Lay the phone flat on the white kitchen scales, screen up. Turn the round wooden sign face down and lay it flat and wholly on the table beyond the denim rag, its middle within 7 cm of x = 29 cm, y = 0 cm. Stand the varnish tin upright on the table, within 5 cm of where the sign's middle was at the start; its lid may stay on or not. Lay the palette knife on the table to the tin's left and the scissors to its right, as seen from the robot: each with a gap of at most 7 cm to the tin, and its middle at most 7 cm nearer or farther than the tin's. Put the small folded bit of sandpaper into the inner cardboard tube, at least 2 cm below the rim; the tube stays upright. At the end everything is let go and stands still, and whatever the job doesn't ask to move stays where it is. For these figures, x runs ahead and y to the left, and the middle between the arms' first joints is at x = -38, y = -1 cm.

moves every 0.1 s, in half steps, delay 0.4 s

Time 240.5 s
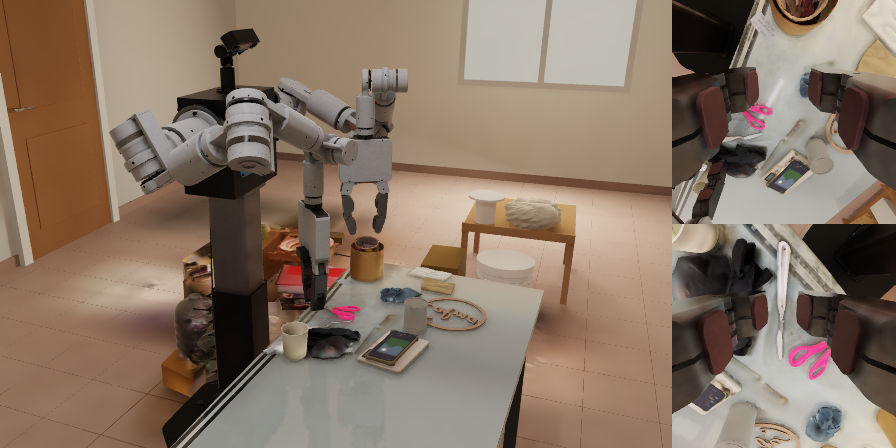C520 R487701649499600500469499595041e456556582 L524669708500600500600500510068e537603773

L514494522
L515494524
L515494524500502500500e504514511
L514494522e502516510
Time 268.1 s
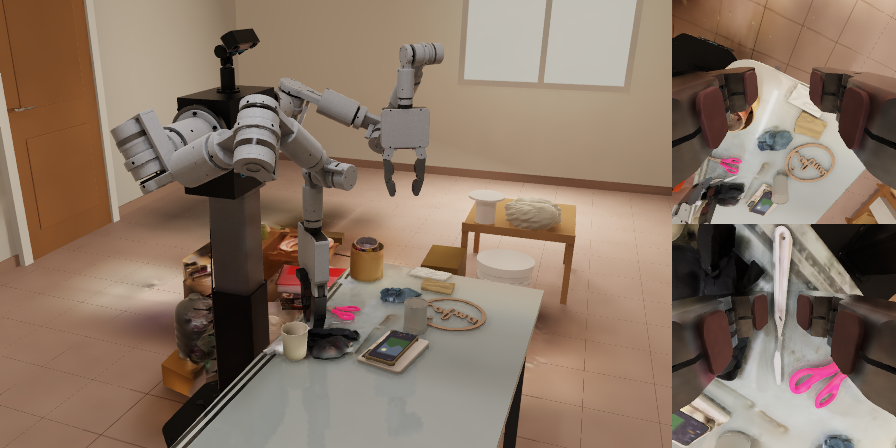C520 R486717649499600501469499595041e462560587 L559657765501600500600499498068e549608816

hold
hold
hold
hold
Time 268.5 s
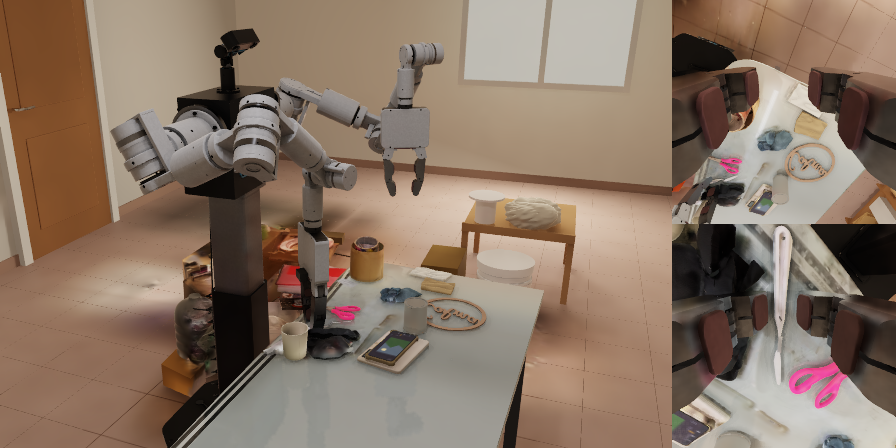C520 R486717649499600501469499595041e462560587 L559657765501600500600499498067e549608816

hold
hold
hold
hold
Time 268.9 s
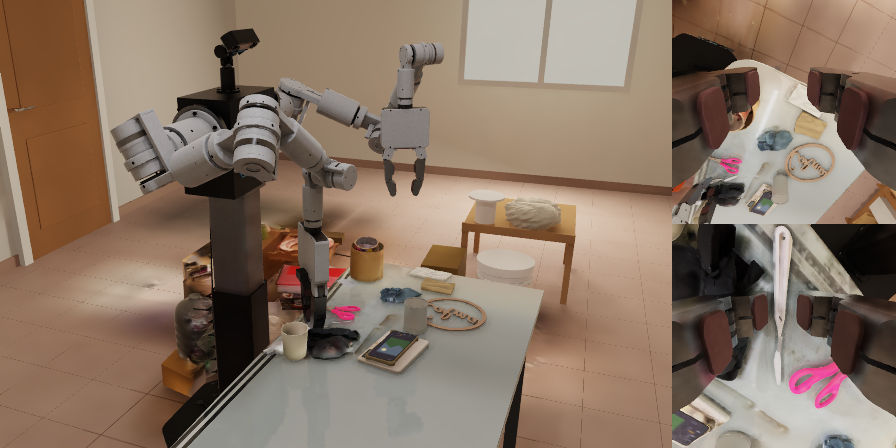C520 R486717649499600501469499595041e462560587 L559657765501600500600499498064e549608816

hold
hold
hold
hold
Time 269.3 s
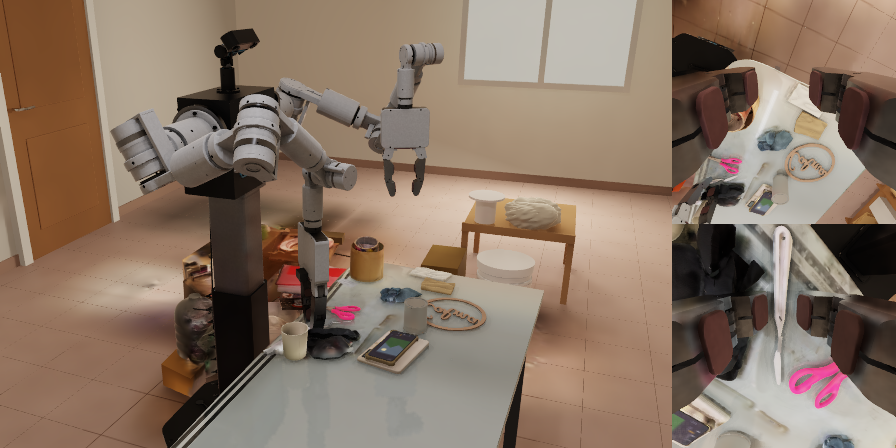C520 R486717649499600501469499595041e462560587 L559657765501600500600499498066e549608816

hold
hold
hold
hold
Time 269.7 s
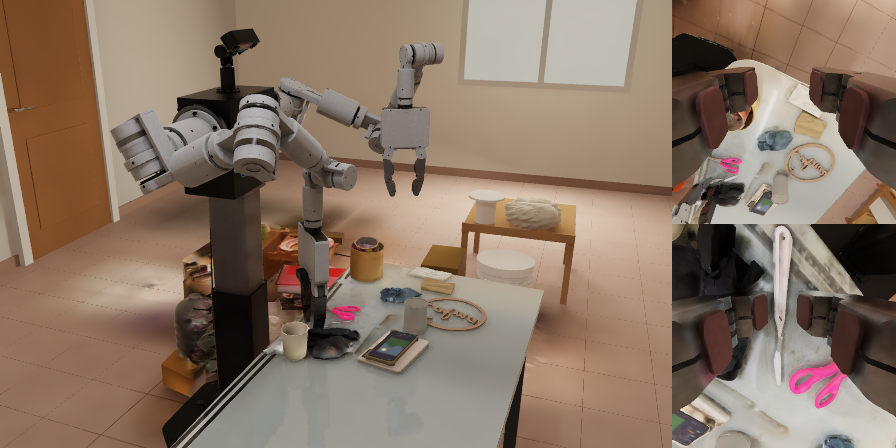C520 R486717649499600501469499595041e462560587 L559657765501600500600499498068e549608816

hold
hold
hold
R499502503
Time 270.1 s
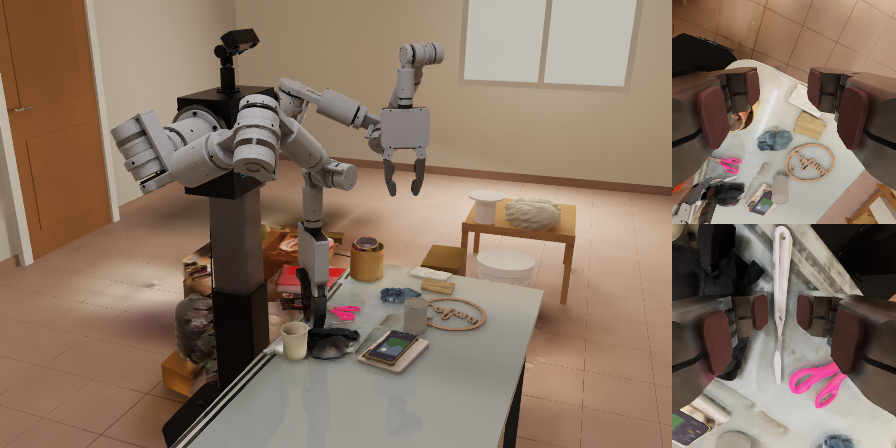C520 R486717649499600501469499595041e462560587 L559657765501600500600499498066e549608816

hold
hold
R501502502
R501504502e502488512
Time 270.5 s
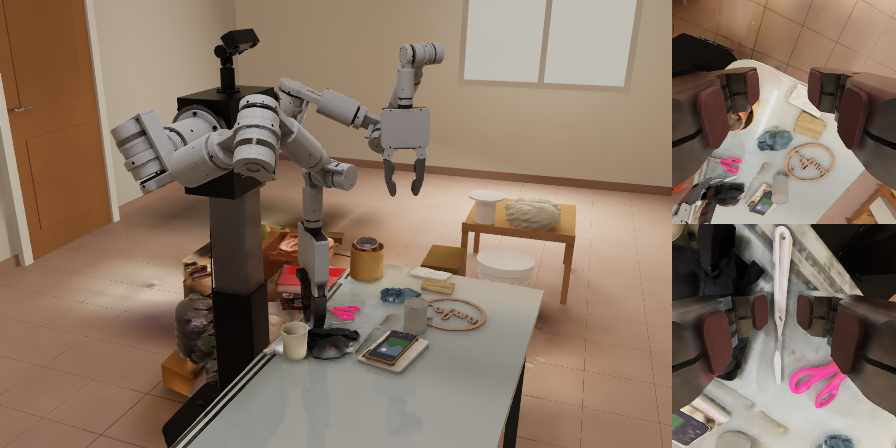C520 R486717649499600501469499595041e462560587 L559657765501600500600499498064e549608816

R499504503e503486514
hold
hold
hold
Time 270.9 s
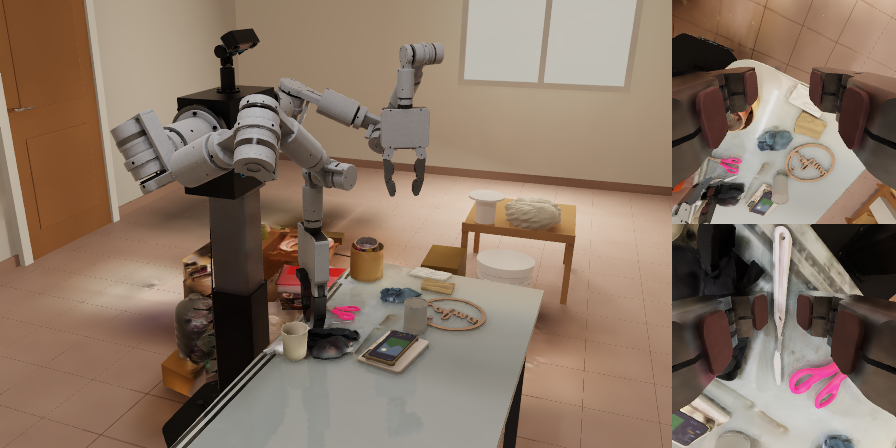C520 R486718649499600501469499595041e462560587 L559657765501600500600499498067e549608816

hold
hold
hold
hold
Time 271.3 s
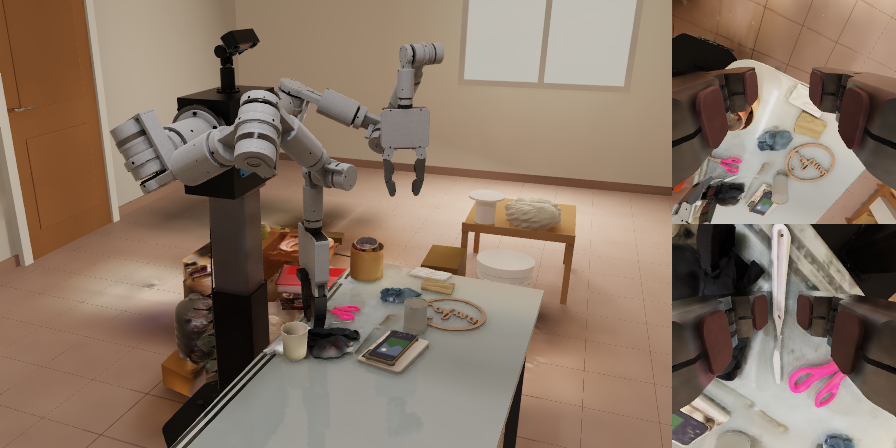C520 R487718649499600501469499595041e462559589 L559657765501600500600499498068e549608816

hold
hold
hold
hold
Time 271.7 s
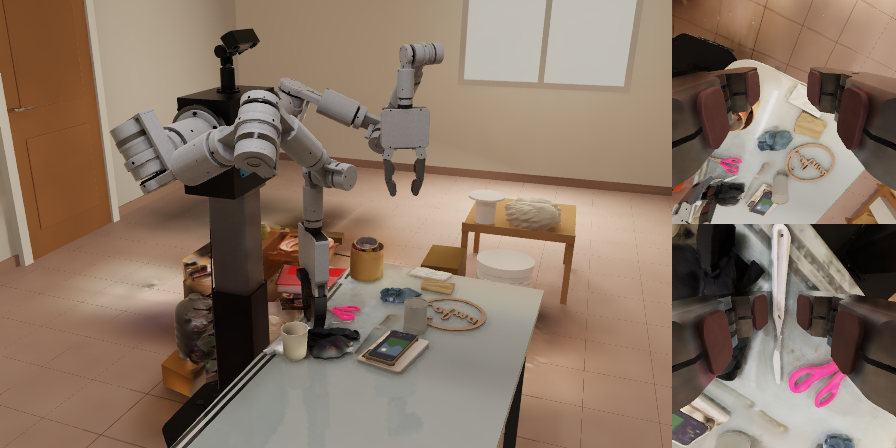C520 R487718649499600501469499595041e462559589 L559657765501600500600499498066e549608816

hold
hold
hold
hold
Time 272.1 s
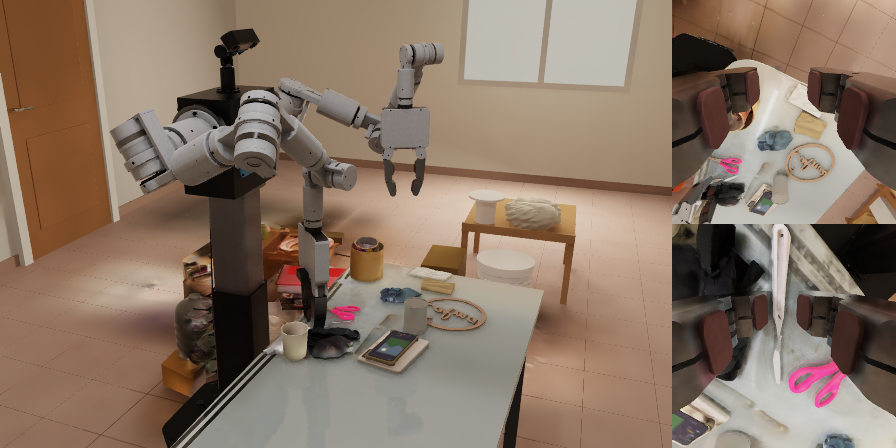C520 R487718649499600501469499595041e462559589 L559657765501600500600499498064e549608816

hold
hold
hold
hold
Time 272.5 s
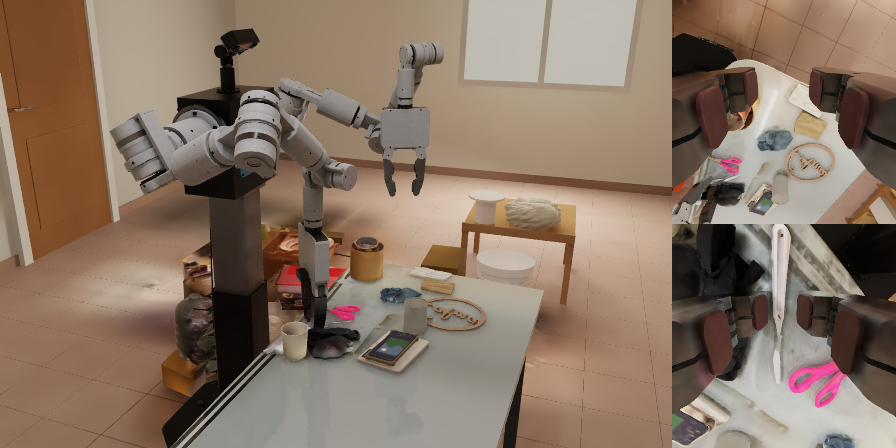C520 R487718649499600501469499595041e462559589 L559657765501600500600499498066e549608816

hold
hold
hold
hold
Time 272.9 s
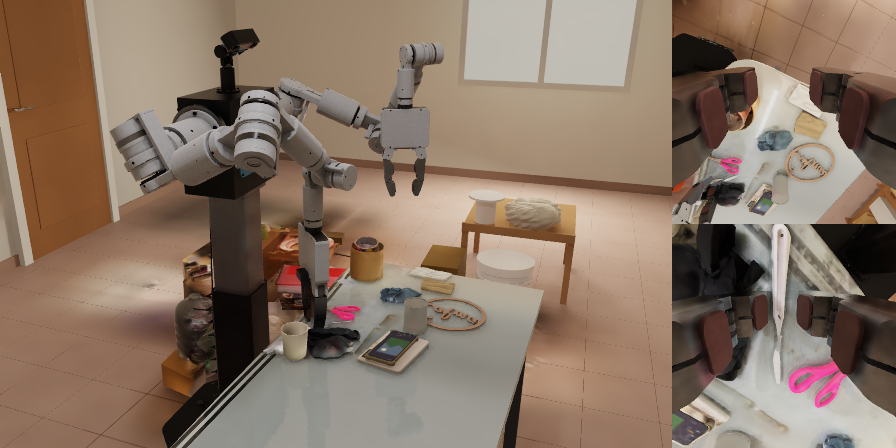C520 R487718649499600501469499595041e462559589 L559657765501600500600499498068e549608816

hold
hold
hold
hold
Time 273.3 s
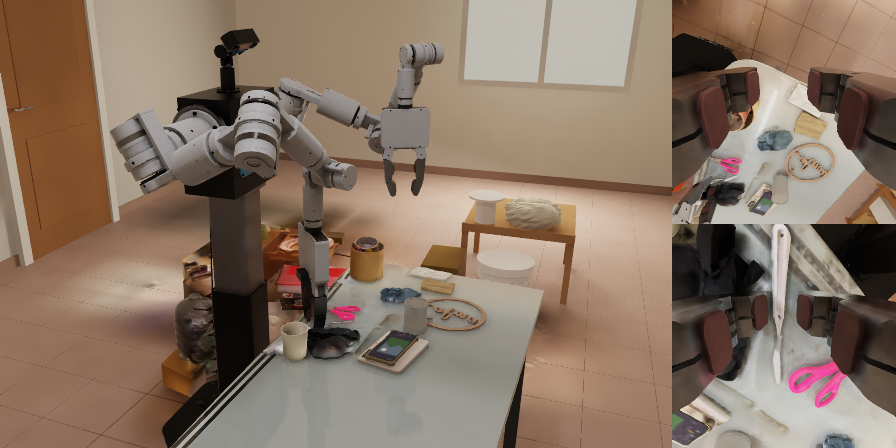C520 R487718649499600501469499595041e462559589 L559657765501600500600499498064e549608816

hold
hold
hold
hold
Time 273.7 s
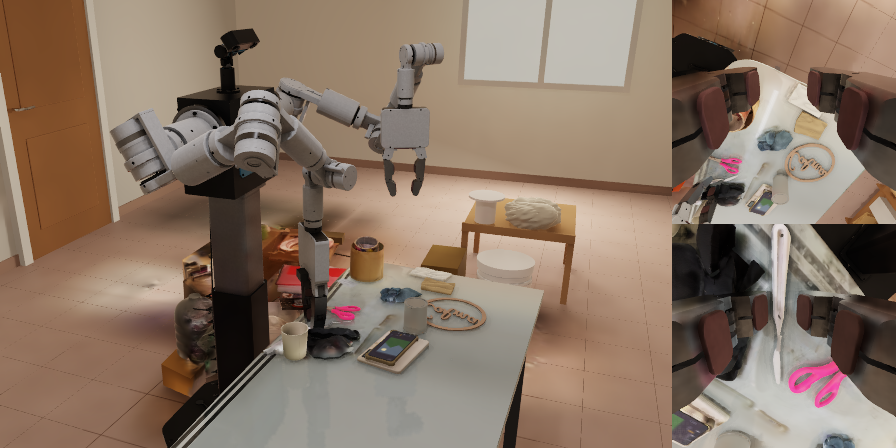C520 R487718649499600501469499595041e462559589 L559657765501600500600499498064e549608816

hold
hold
hold
hold
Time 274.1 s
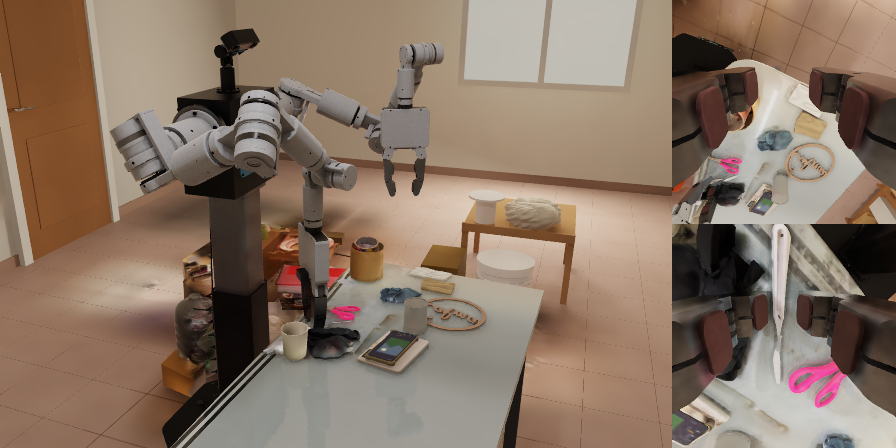C520 R487718649499600501469499595041e462559589 L559657765501600500600499498066e549608816

hold
hold
hold
hold
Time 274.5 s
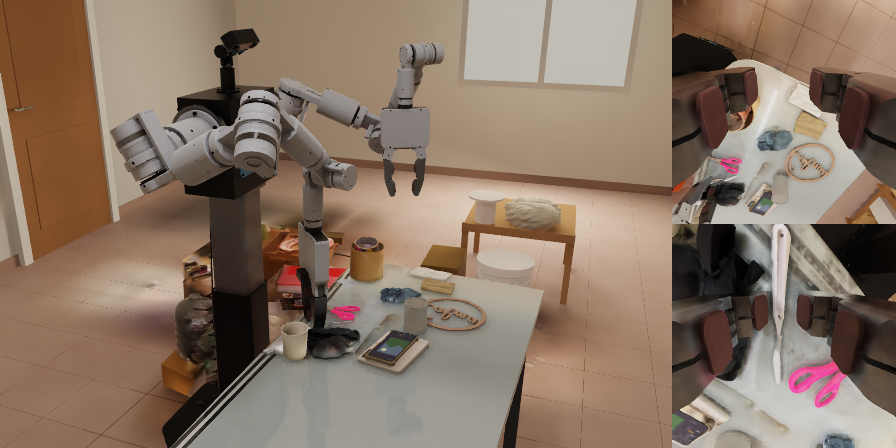C520 R487718649499600501469499595041e462559589 L559657765501600500600499498068e549608816

hold
hold
hold
hold
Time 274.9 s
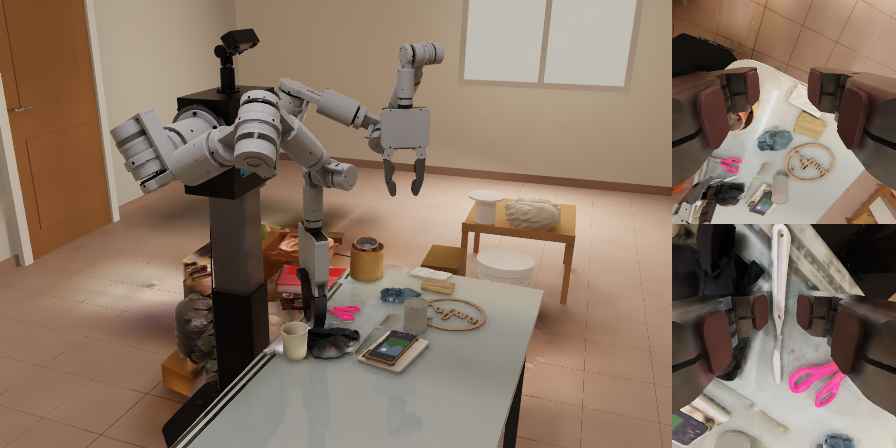C520 R487718649499600501469499595041e462559589 L559657765501600500600499498065e549608816

hold
R501498497
R501498496
R502498495
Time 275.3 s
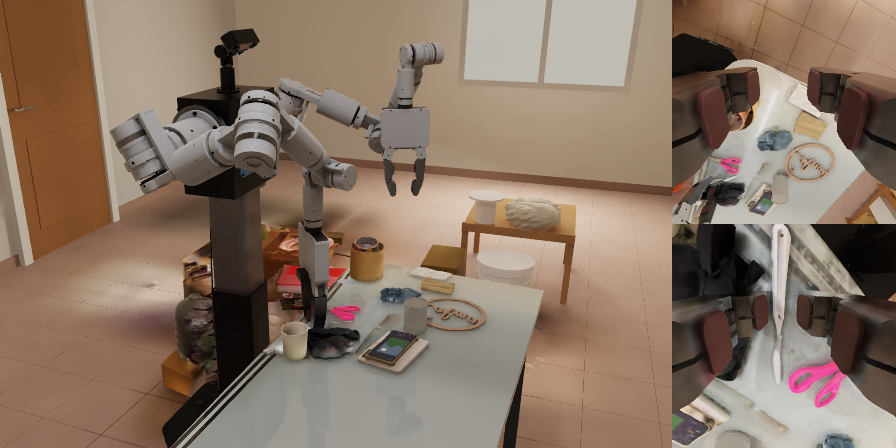C520 R487718649499600501469499595041e462559589 L559657765501600500600499498064e549608816

R502500493
R502500493
R504500494
R502500495
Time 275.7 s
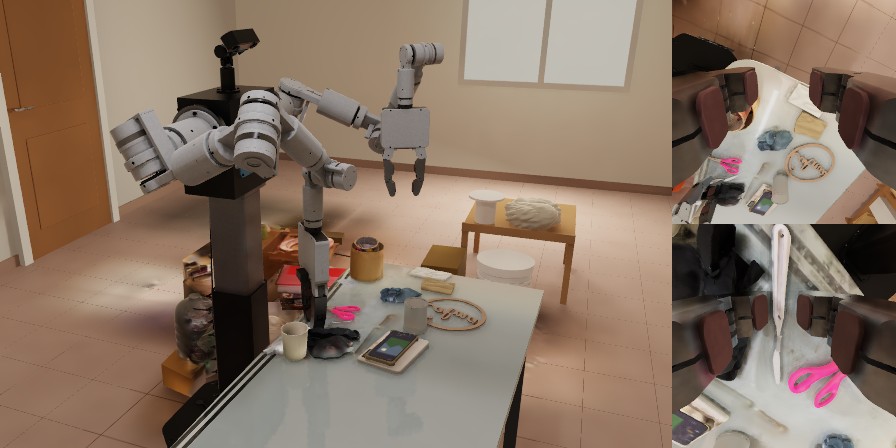C520 R486718649499600501469499595041e462559588 L559657765501600500600499498067e549608816

R501498497
R500496500
R501496502
R501498504
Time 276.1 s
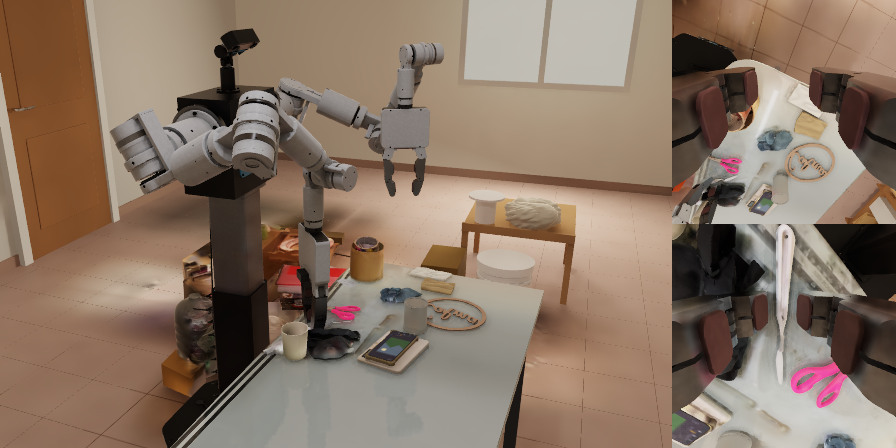C520 R487718648499600501469499595041e461559588 L559657765501600500600499498068e549608816

R501500504
R499500504
R500500506
R501500504
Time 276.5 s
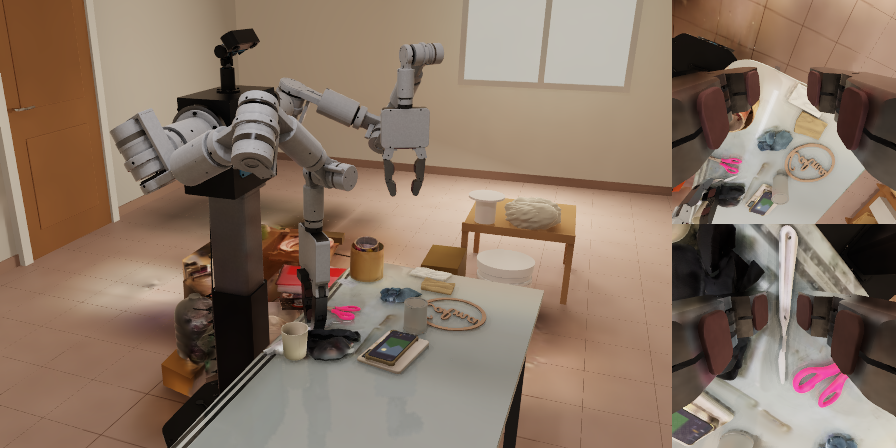C520 R487717648499600501469499595041e461558587 L559657765501600500600499498066e549608816

R501500504
R499502504e502492510
R499502504
R501502502
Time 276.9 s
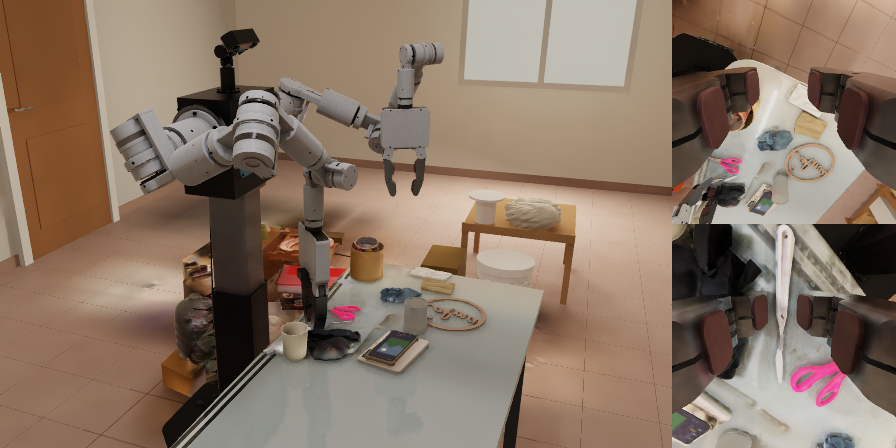C520 R487717649499600501469499595041e461558588 L559657765501600500600499498064e549608816

hold
hold
hold
hold
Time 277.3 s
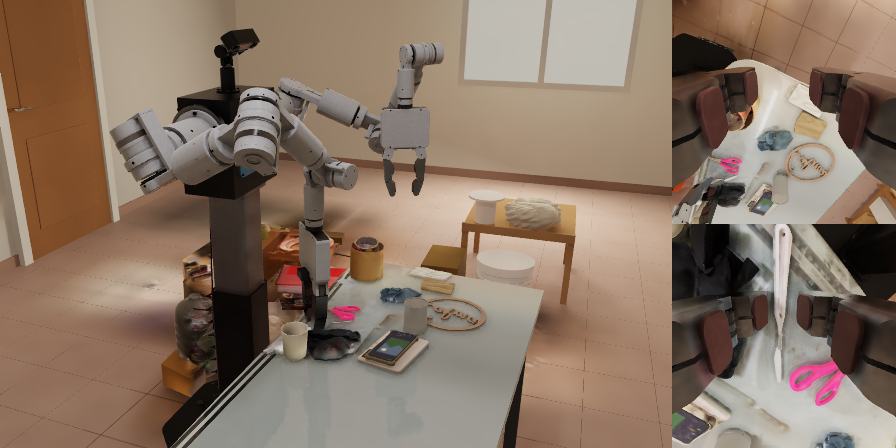C520 R487717649499600500469499595041e462557589 L559657765501600500600499498067e549608816

hold
hold
hold
hold
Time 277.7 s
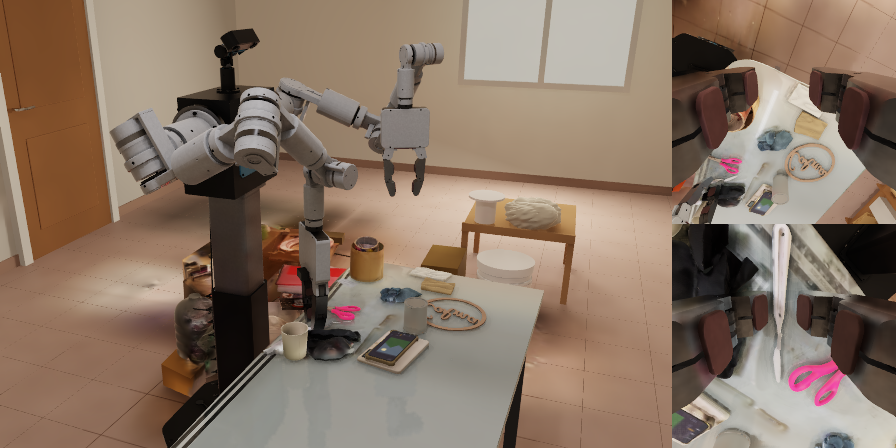C520 R487717649499600500469499595041e462557589 L559657765501600500600499498068e549608816

hold
hold
hold
hold
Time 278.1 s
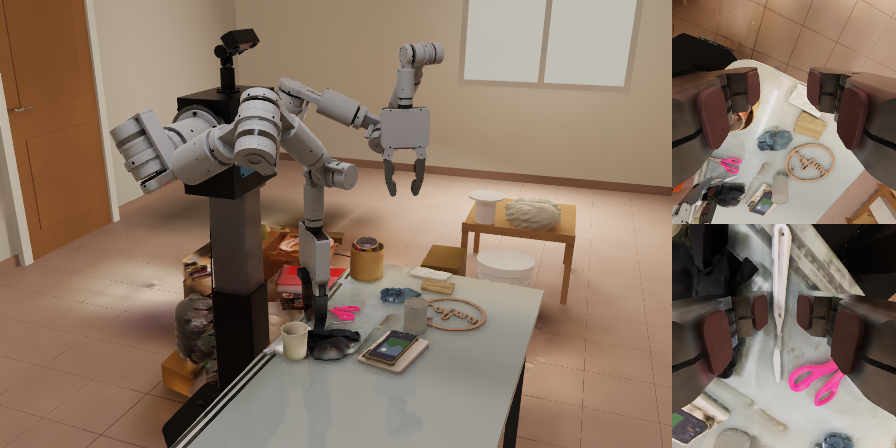C520 R487717649499600500469499595041e462557590 L559657765501600500600499498065e549608816

hold
hold
hold
hold
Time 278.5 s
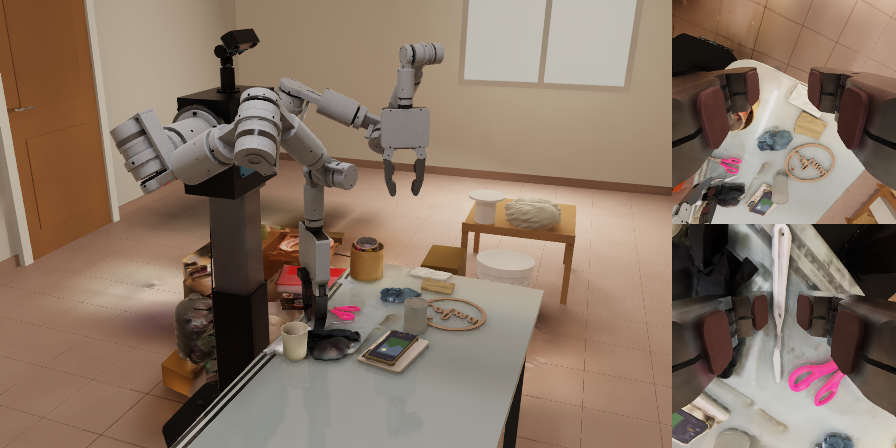C520 R487717649499600500469499595041e462557590 L559657765501600500600499498065e549608816

hold
hold
hold
hold
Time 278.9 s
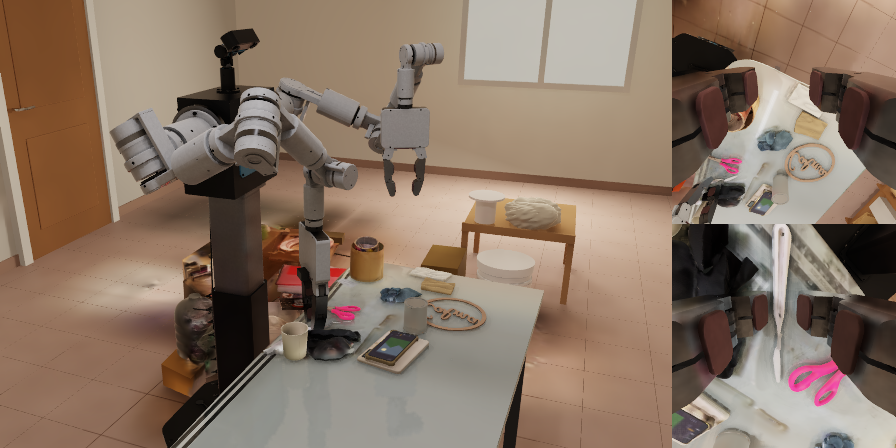C520 R487717649499600500469499595041e462557590 L559657765501600500600499498067e549608816

hold
hold
hold
hold
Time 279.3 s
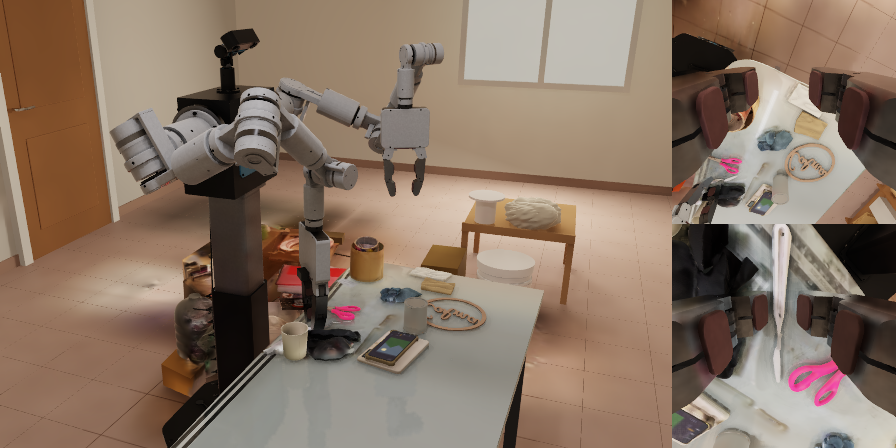C520 R487717649499600500469499595041e462557590 L559657765501600500600499498068e549608816

hold
hold
hold
hold
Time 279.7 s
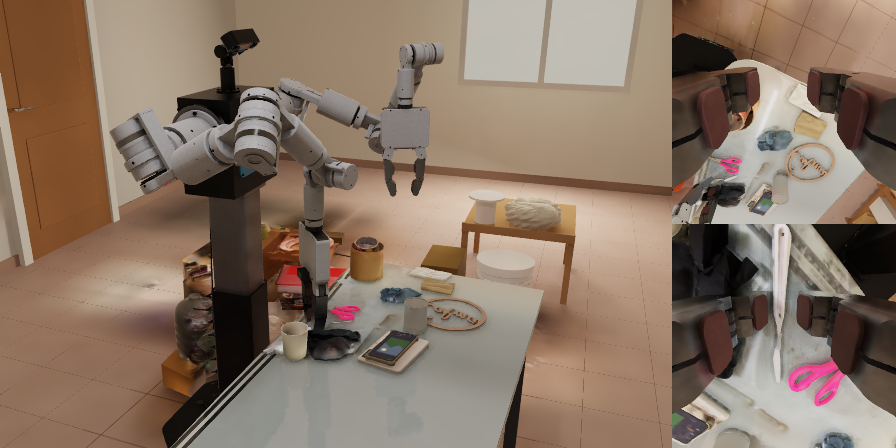C520 R487717649499600500469499595041e462557590 L559657765501600500600499498065e549608816

hold
hold
hold
hold
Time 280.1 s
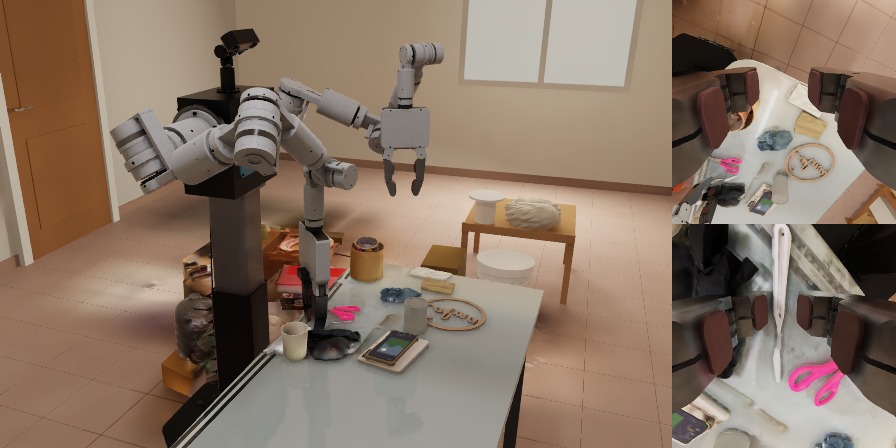C520 R487717649499600500469499595041e462557590 L559657765501600500600499498064e549608816

hold
hold
hold
hold
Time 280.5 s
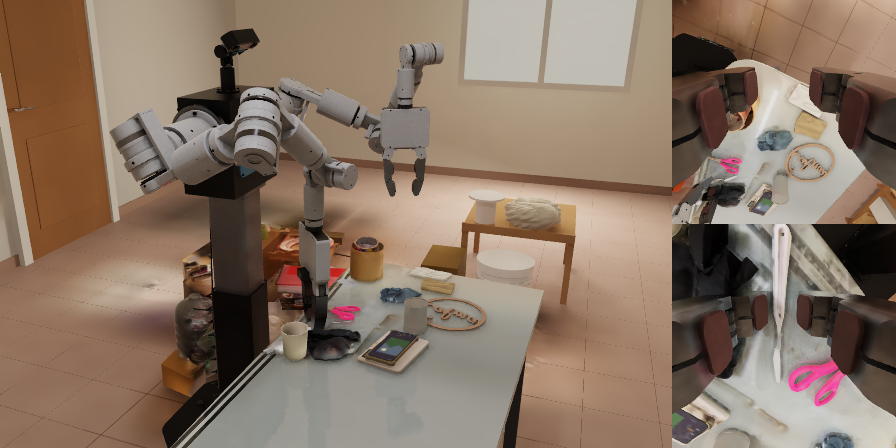C520 R487717649499600500469499595041e462557590 L559657765501600500600499498068e549608816

hold
hold
hold
hold
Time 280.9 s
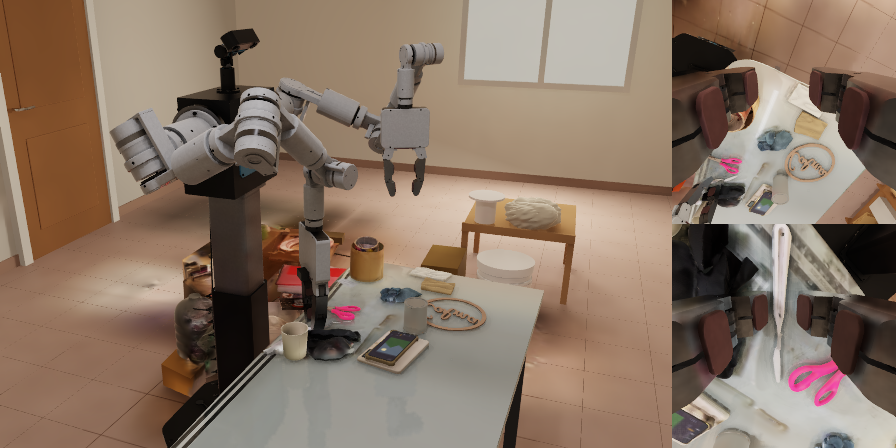C520 R487717649499600500469499595041e462557590 L559657765501600500600499498068e549608816

hold
hold
hold
hold
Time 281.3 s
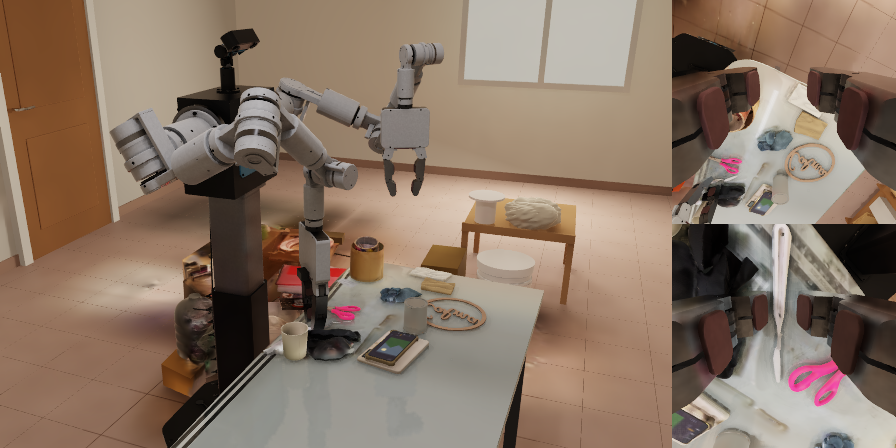C520 R487717649499600500469499595041e462557590 L559657765501600500600499498065e549608816

hold
hold
hold
hold
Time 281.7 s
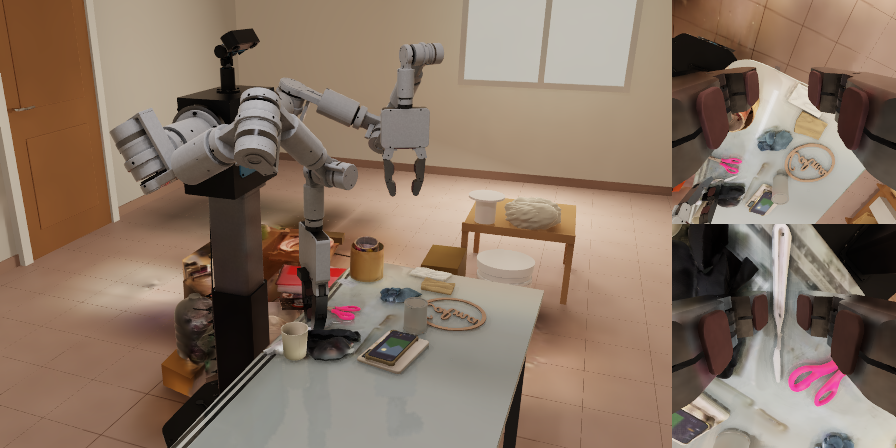C520 R487717649499600500469499595041e462557590 L559657765501600500600499498065e549608816

hold
hold
hold
hold
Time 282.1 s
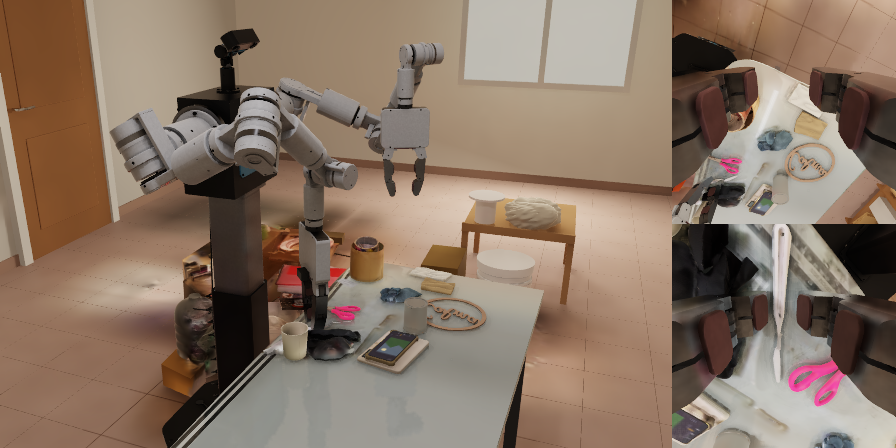C520 R487717649499600500469499595041e462557590 L559657765501600500600499498068e549608816

hold
hold
hold
hold
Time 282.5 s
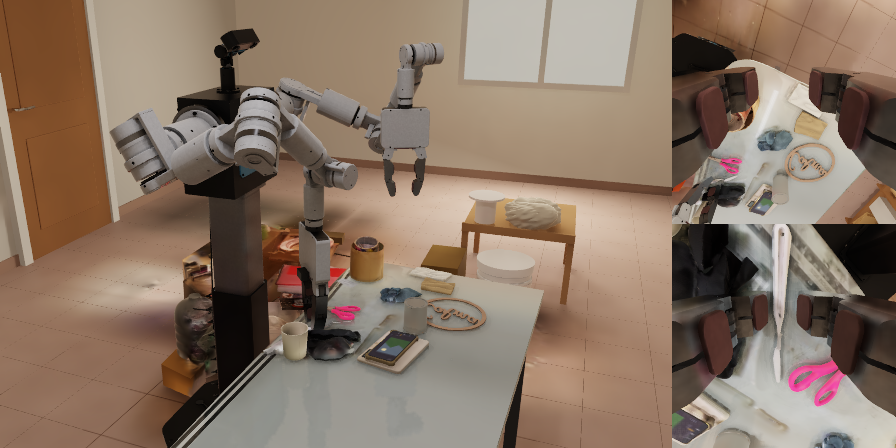C520 R487717649499600500469499595041e462557590 L559657765501600500600499498068e549608816

hold
hold
hold
hold
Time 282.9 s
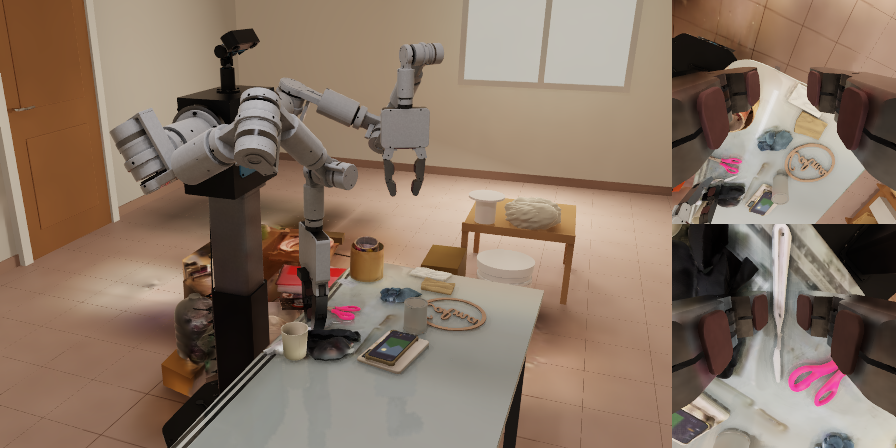C520 R487717649499600500469499595041e462557590 L559657765501600500600499498065e549608816

hold
hold
hold
hold
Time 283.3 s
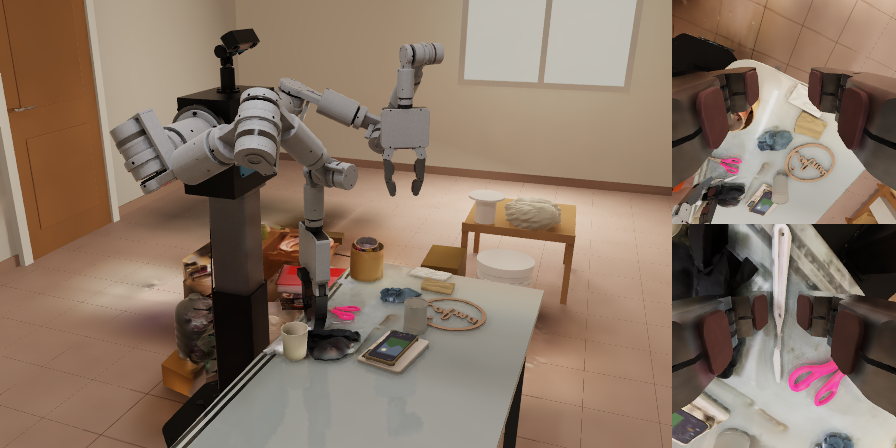C520 R487717649499600500469499595041e462557590 L559657765501600500600499498065e549608816

hold
hold
hold
hold
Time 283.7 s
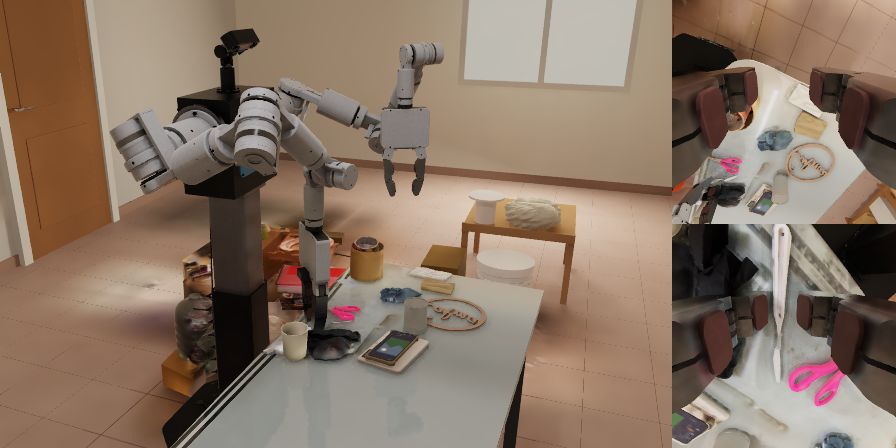C520 R487717649499600500469499595041e462557590 L559657765501600500600499498068e549608816

R501502502
R500504500
R500504500
R500504500
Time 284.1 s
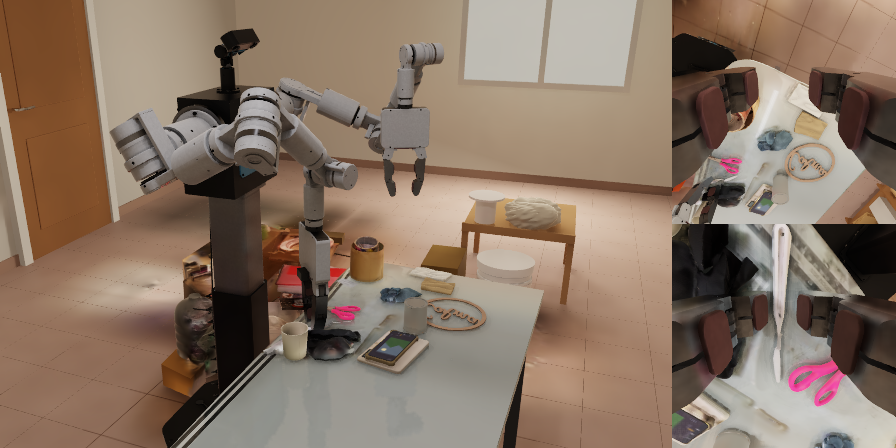C520 R487717649499600500469499595041e462557590 L559657765501600500600499498068e549608816

R500504500
hold
R500504500
R500504500
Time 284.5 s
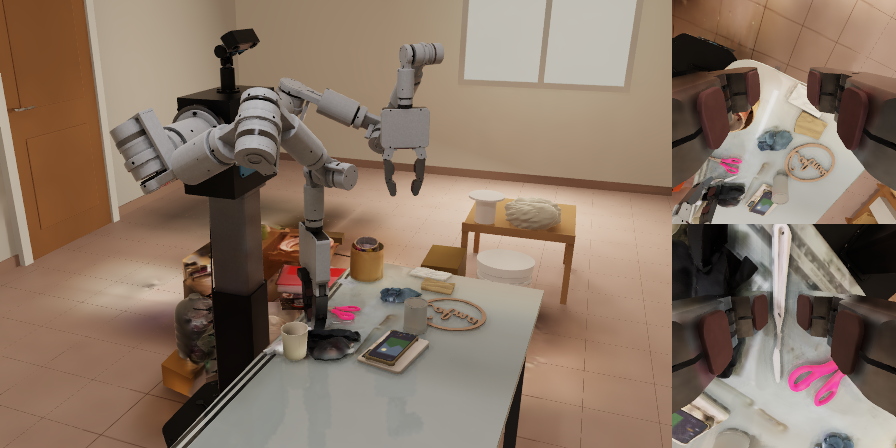C520 R487717650499600500469499595041e462557590 L559657765501600500600499498065e549608816

R500504500
R500504500
hold
R500502500
